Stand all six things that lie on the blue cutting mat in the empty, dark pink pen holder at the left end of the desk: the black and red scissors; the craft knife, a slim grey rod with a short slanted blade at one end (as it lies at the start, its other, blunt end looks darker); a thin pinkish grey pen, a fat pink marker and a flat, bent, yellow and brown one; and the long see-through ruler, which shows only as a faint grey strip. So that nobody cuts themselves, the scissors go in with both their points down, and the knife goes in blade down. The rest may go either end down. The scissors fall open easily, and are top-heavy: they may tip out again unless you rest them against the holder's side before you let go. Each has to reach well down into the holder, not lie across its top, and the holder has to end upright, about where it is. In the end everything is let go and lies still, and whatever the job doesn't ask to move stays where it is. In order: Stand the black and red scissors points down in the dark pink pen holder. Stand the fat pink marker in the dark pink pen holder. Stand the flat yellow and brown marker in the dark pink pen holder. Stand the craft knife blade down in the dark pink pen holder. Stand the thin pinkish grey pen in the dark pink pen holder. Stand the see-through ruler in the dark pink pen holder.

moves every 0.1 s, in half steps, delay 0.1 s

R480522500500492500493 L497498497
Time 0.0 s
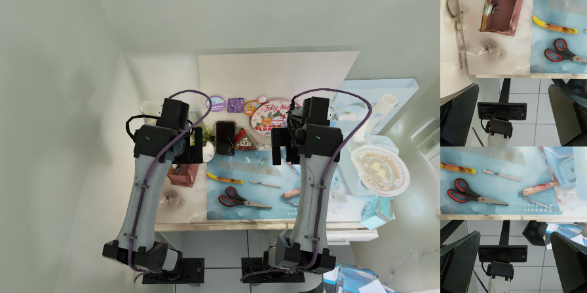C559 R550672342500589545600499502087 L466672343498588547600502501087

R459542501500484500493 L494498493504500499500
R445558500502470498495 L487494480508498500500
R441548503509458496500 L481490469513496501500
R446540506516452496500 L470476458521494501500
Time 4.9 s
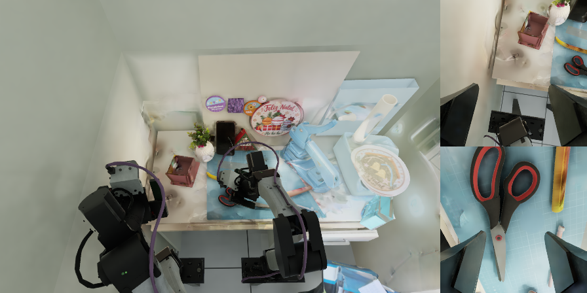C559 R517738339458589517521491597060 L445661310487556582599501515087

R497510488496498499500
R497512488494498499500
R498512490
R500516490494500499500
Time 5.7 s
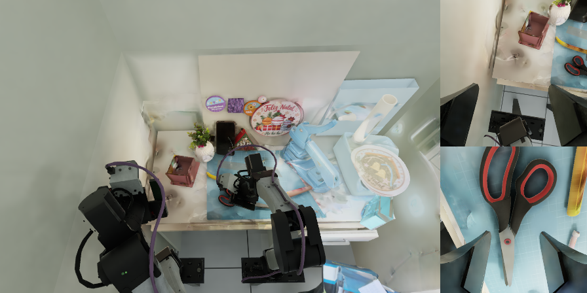C559 R516742336459591511520497598060 L444661310487556582599501516087

R501514496494502499500
R501516496492502500500
R501516494491502498500
R503518493491502498500
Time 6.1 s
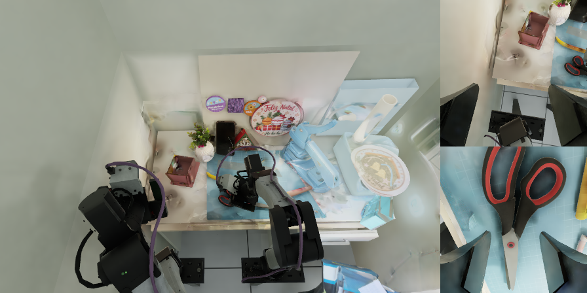C559 R517745334460591507519501598060 L444661310487556582599501516087

R501516494492502500500
R503516493492502500500
R500500500500500500500
hold
R500498500
R500496500
R502494498
R502494498
R502494498
R502494498500500500460
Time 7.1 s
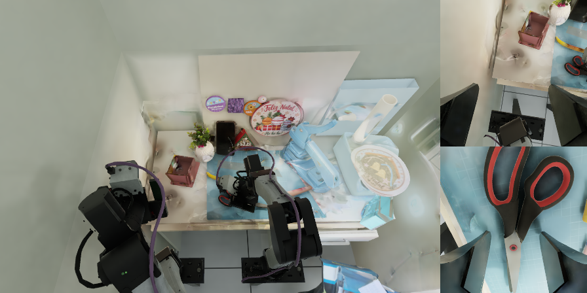C559 R517746334460591506519502598060 L444661310487556582599501516087

R502494498500500500460
R502494498500500500460
R502494498500500500475
R502494498500500500475
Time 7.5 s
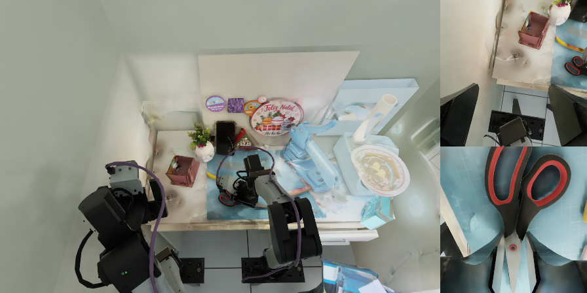C559 R517746334460591506519502598025 L444661310487556582599501516087

R500494500500500500475
R500482502
R500470502
R499448506
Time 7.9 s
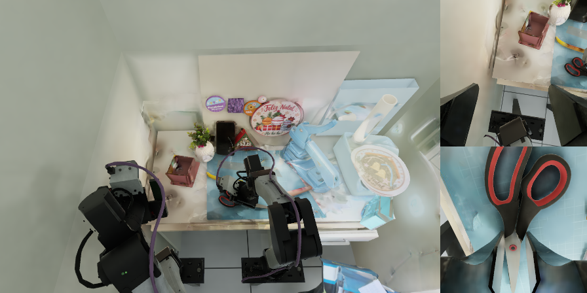C559 R517745332460592504519504598025 L444661310487556582599501516087

R499430513
R498442517
R498464511
R501486504
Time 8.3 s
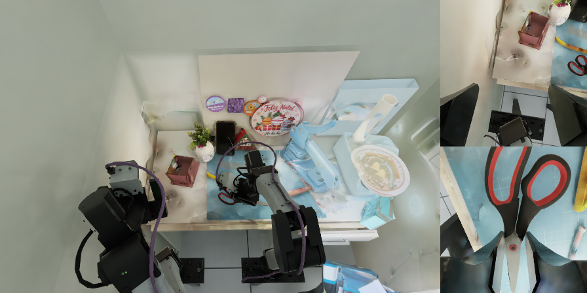C559 R517738333460592505519503598025 L444661310487556582599501516087

R499490506
R498490511
R499490515
R497490515
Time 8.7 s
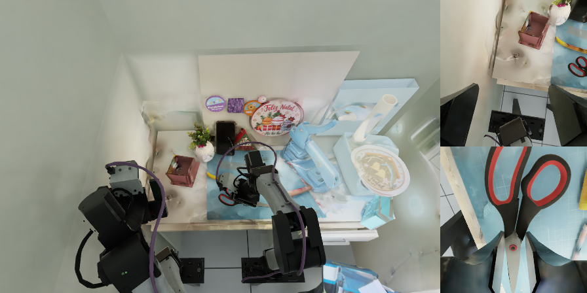C559 R517738332460592504519504598025 L444661310487556582599501516087

R499492513
R499496506
hold
hold
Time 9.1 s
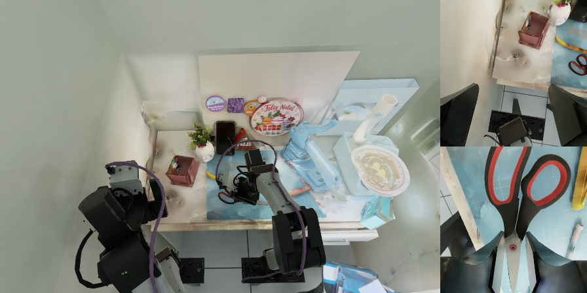C559 R517737333460592505519503598025 L444661310487556582599501516087

R500486502
R500474502
R500454502502500510490
R500438498504500520490
R491422496507500533490
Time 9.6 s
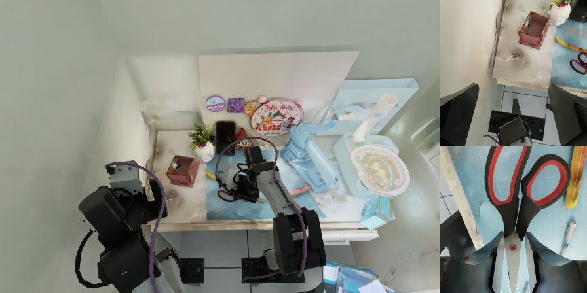C559 R516731335458590507519501598025 L444661310487556582599501516087

R485412495510500543490
R461406501509498551490
R442402505508496554490
R415402515508496556490
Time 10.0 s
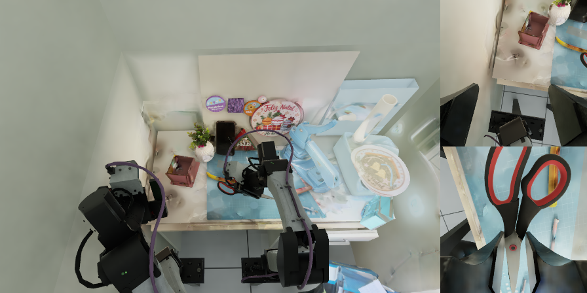C559 R514717337441579513520498598025 L444661310487556582599501516087

R400400522509496557490
R388402531509500557490
R376400540511500557490
R383408547514502552490
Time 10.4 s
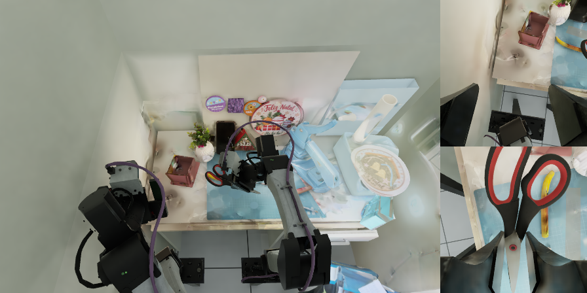C559 R500705339424563514519501598025 L444661310487556582599501516087

R393414553515502548490
R403418553514504544490
R430434544514502534490
R428444545514502534490
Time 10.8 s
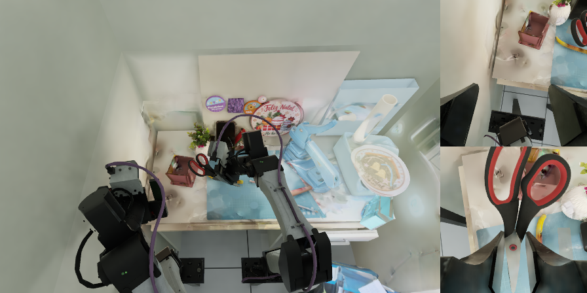C559 R487697344414548517520500598025 L444661310487556582599501516087

R423450548512502536490
R407452550513500540490
R427472539509500533490
R427486541507500533490
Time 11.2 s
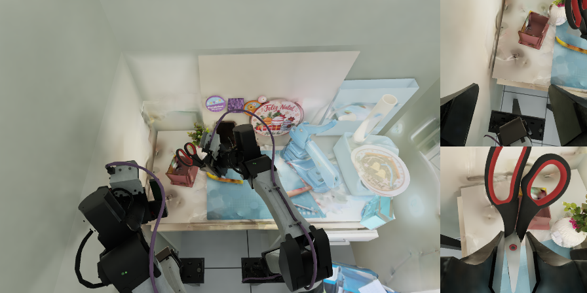C559 R476690349408534520520498598025 L444661310487556582599501516087

R422488544510500535490
R409488549513500538490
R431488538511500530490
R431484540514504534490
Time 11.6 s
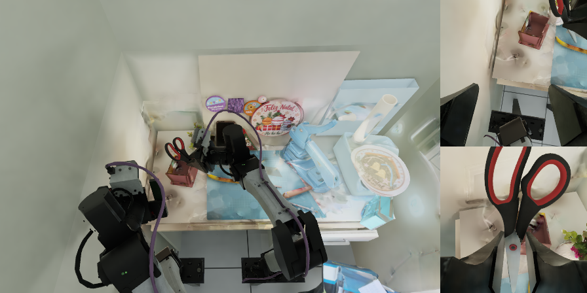C559 R465690354404522519519500598025 L444661310487556582599501516087

R429478547517506537490
R415486550517506541490
R411490553516508546490
R414482554520510551490
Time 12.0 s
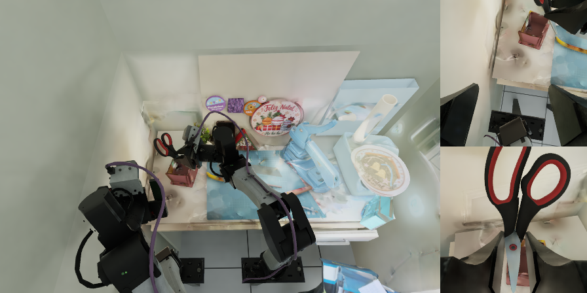C559 R453691358402508517517500599025 L444661310487556582599501516087

R440470542518510545490
R451458538519512537490
R457442536519512531490
R465442535520512524490
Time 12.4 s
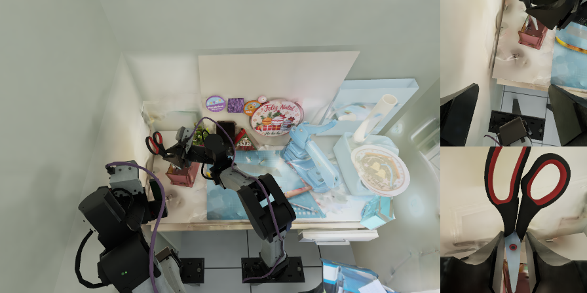C559 R444692362402495517517499598025 L444661310487556582599501516087

R474460529514510517490
R487482523509510514490
R493492522507510513490
R494512520505510511490
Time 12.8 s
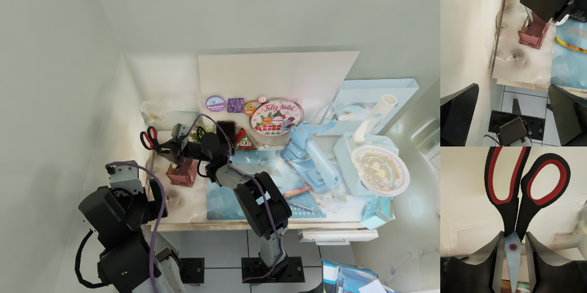C559 R442690364402492517517497598025 L444661310487556582599501516087

R498528517507510511490
R503548512506510509490
R510568506504510507490
R518580498502510502490
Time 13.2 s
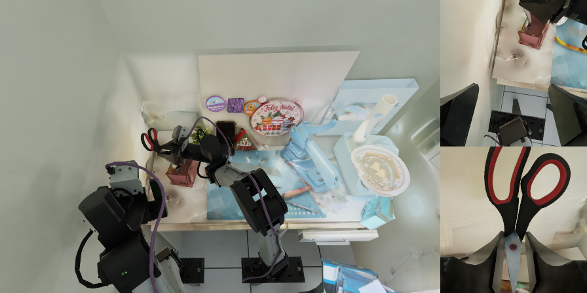C559 R442696364402492517517497598025 L444661310487556582599501516087

R523582495503510495490
R523574495505510493490
R520566496507510494490
R514560499507508494490
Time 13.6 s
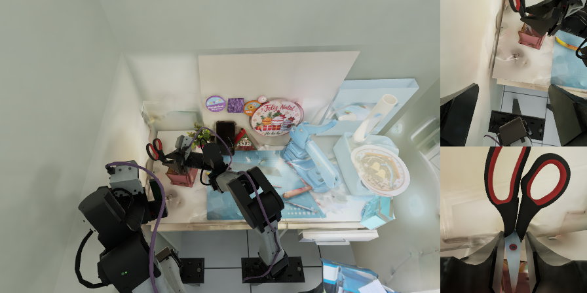C559 R444707361402498517517499598025 L444661310487556582599501516087

R514556499507508494490
R513546501507508496490
R513542501507508496490
R511542502505508497490
